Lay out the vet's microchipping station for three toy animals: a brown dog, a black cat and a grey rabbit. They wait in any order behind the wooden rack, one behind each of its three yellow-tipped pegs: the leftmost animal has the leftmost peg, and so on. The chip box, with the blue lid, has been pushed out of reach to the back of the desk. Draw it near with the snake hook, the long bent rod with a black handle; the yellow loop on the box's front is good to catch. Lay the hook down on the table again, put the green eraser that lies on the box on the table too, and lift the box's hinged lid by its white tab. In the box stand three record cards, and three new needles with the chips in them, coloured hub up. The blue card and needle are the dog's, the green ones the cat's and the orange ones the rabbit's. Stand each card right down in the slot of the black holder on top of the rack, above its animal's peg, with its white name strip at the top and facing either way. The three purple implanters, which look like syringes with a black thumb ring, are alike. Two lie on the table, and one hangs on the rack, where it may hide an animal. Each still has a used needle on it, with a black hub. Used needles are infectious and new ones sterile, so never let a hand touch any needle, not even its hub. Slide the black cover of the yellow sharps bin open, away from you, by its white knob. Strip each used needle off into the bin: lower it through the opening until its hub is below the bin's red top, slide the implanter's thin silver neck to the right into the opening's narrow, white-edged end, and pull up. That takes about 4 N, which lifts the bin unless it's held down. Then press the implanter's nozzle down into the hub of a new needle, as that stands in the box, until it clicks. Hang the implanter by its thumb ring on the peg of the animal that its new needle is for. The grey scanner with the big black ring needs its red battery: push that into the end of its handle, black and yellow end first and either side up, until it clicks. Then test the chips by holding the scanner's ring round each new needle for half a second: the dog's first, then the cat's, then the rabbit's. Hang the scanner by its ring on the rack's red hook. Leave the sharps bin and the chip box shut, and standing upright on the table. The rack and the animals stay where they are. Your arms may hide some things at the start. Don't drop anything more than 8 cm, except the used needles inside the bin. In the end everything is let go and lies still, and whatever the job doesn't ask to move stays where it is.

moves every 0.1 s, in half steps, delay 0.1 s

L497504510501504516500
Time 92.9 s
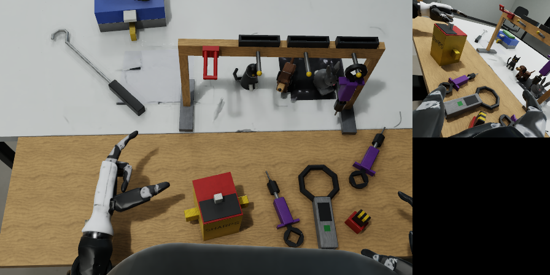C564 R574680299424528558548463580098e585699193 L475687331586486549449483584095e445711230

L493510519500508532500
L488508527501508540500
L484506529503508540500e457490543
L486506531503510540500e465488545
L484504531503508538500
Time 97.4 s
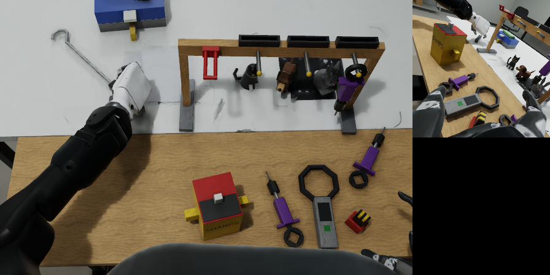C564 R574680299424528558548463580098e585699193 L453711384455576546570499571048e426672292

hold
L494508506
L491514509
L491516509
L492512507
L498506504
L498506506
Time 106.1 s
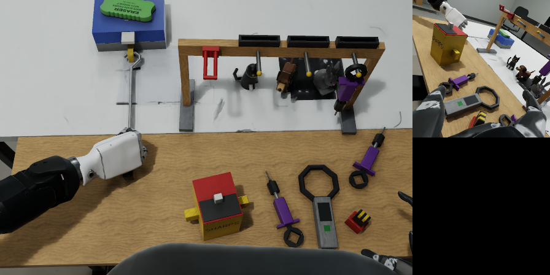C564 R574680299424528558548463580098e585699193 L458713348500575567600496504022e394659276

L481510427496504500490
L481508421496506500490
L480510417496506502490
L480512415496506502490
L482510413496506500490
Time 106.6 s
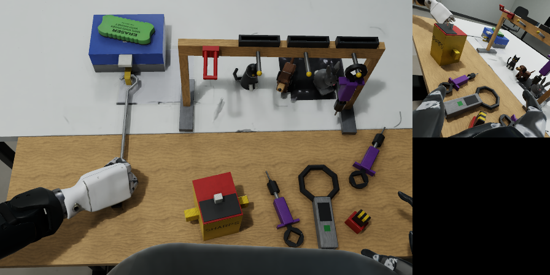C564 R574680299424528558548463580098e585699193 L455713332503574567600496499022e386656266

L480510413496506500490
L480510413496506502490
L480510413496506502490e472494438
L480510413496506500490e473496436
L482512409494506500490
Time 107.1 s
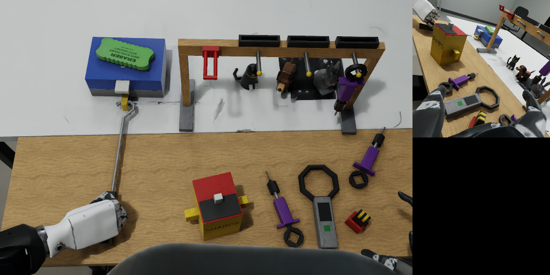C564 R574680299424528558548463580098e585699193 L451713315507574567600496494022e379653255

L482512407494506500490
L484510409494506500490
L482510409494506500490
L484510407494506500490e483488435
L484510409494506500490e485490433
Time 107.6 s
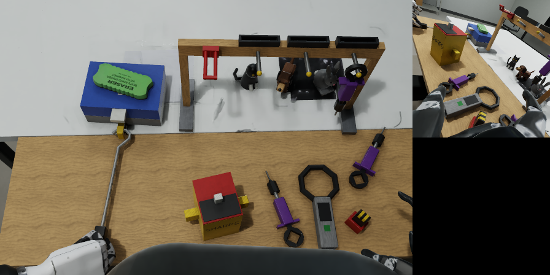C564 R574680299424528558548463580098e585699193 L448713297510573567599497488022e375650244

L484512407492504501490
L483514403490504501490
L486512417492504501490
L487512427492504501490e495488450
L490510437494504500490e497492450
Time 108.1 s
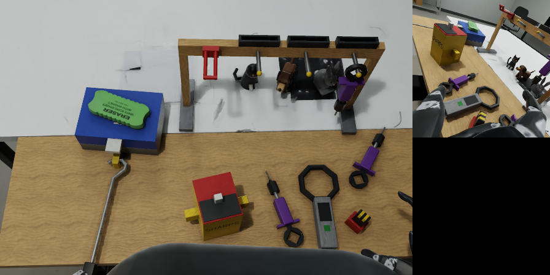C564 R574680299424528558548463580098e585699193 L445713282513573567599496484022e372646233

L492510438492504501490
L494510444492502501490
L495508456494502500490
L496506466e500500466
L496506470e502502464
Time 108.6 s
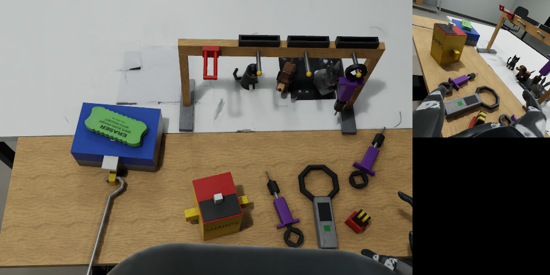C564 R574680299424528558548463580098e585699193 L443713274514574566598497482022e372644226

L498508466
L500510466494502500490
L500508468494502500490
L500506474e502502470
L500506478e502504472
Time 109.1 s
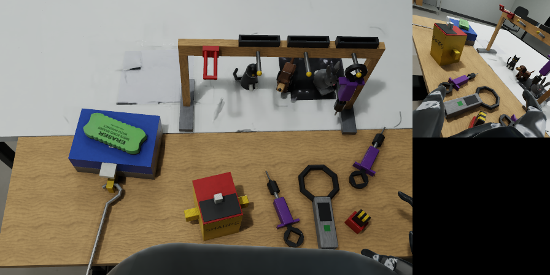C564 R574680299424528558548463580098e585699193 L442713270514574565598498481022e372644222

L503506480
L503506484
L503506488
L503504490
L503504492
